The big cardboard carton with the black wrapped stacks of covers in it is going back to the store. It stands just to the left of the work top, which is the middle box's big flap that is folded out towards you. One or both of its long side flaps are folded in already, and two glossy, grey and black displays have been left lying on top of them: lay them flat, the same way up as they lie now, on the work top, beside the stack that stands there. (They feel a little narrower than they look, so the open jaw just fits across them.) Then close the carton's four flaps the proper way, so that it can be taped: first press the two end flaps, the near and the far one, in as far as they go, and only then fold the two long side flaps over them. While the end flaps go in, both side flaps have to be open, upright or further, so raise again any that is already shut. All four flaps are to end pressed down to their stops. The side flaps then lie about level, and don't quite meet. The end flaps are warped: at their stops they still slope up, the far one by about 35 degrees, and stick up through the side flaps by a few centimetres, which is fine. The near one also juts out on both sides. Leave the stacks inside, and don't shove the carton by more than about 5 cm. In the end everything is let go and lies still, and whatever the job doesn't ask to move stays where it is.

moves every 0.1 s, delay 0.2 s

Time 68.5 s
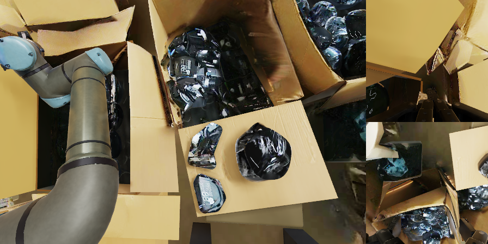C581 R621563231499588548400498503087 L343643337441567544494442581000

L500503498
L500503498
L500500500
hold
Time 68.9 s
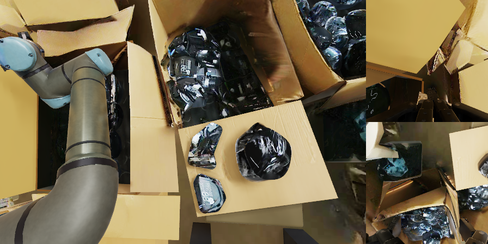C581 R621563231499588548400498503087 L343644337441567544494442581000

L500499500
hold
hold
hold
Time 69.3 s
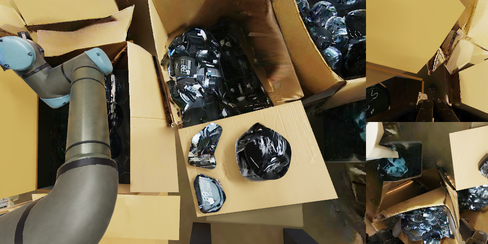C581 R621563231499588548400498503087 L343644337441568544494442582000

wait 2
L500500499
L500501498
L500501497
L500502497
L500502497
L500502498
L500502498
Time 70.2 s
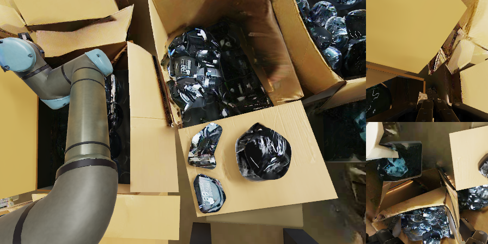C581 R621563231499588548400498503087 L344644336441568544494442581000

L500503498
L500503497
L500503497
L500504497
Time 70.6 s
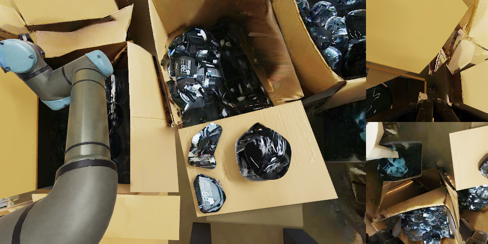C581 R621563231499588548400498503087 L344644336441568544494442581000

L500504497
L500503498
L500503498
L500502499
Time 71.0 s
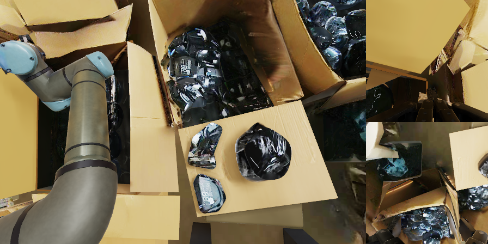C581 R621563231499588548400498503087 L344645335441568544494442581000

L500502499
L500502499
L500500500
hold
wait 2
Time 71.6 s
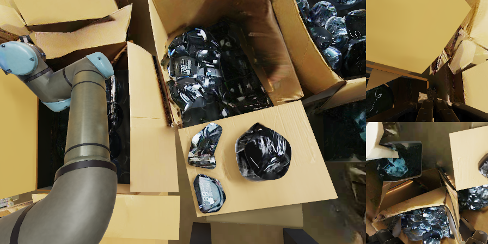C581 R621563231499588548400498503087 L344645335441568544494442582000

hold
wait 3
L502490497500500500540
L503480493500500500540
L504473491497501502540
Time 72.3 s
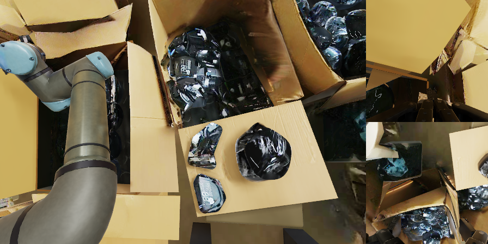C581 R621563231499588548400498503087 L344644335441568544494442582001

L504474493494502504540
L503481497485505509540
L503486500479508512540
L502490503473510516539
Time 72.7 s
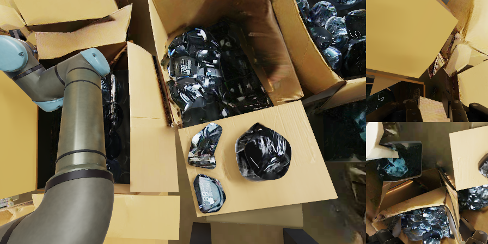C581 R621563231499588548400498503087 L345636332439568540499448586049

L502494504471510517527
L501498510473509516515
L499500514477508513500
L497506525486505508500
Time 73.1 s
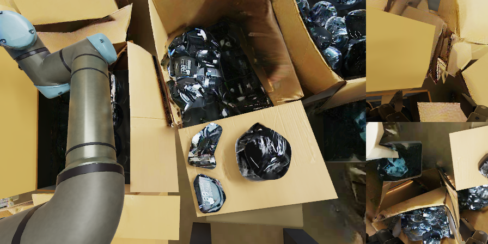C581 R621563231499588548400498503087 L345632334428565525518482597088

L496510534493502504500
L496518534
L497522527
L498525517
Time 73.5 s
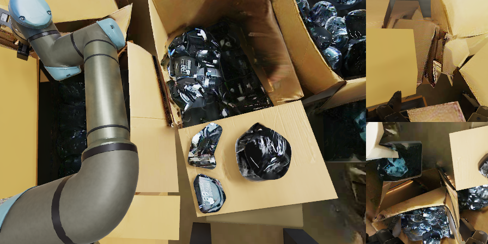C581 R621563231499588548400498503087 L344635345424562521523496597088

L498524512
L499516505
L500508502
hold
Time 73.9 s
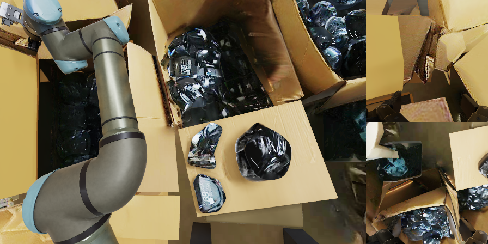C581 R621563231499588548400498503087 L344643349424562521523496597088

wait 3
L501498491
L502496483
L503491474
L502489473500501500500
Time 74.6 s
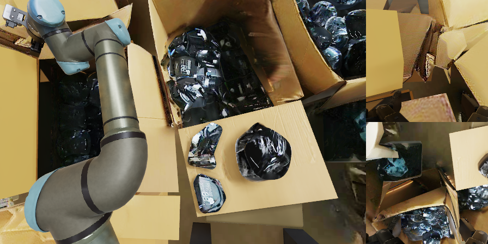C581 R621563231499588548400498503087 L344644347424562520523496597088

L503492469494502496500
L503495468490502493500
L503497466486502489500
L503499465485503488500
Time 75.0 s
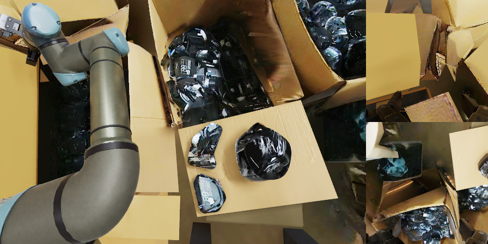C581 R621563231499588548400498503087 L345641336427566517524501597088

L502506466484503486500
L502511468485502485500
L501518473488501485500
L501522476490500485500
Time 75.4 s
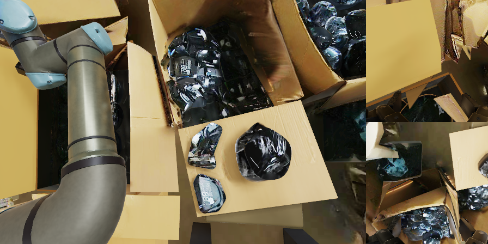C581 R621563231499588548400498503087 L346644324440580505529516594088

L500525482494500488500
L500522487496500491500
L500512494499501496500
L500505497
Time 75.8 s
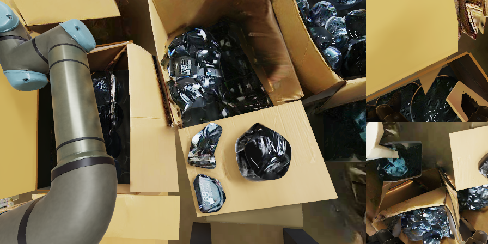C581 R621563231499588548400498503087 L346652317453588497532521592088

hold
L499497500
L499497500
L499497500
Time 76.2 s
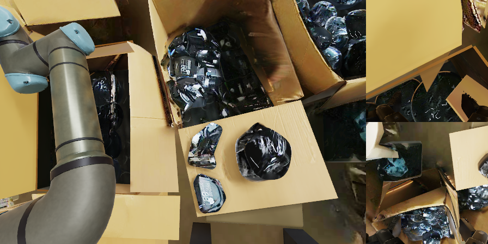C581 R621563231499588548400498503087 L346654316454589496533521592088

L500498500
L500499500
hold
hold
hold
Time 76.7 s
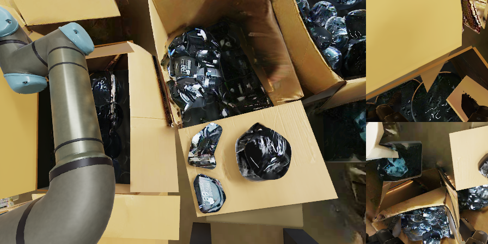C581 R621563231499588548400498503087 L346653316454589497533521592088

hold
L500501500
L500502500
L500503500
L500503500
L500504500
L500505500
L500505500
L500504500
L500504500
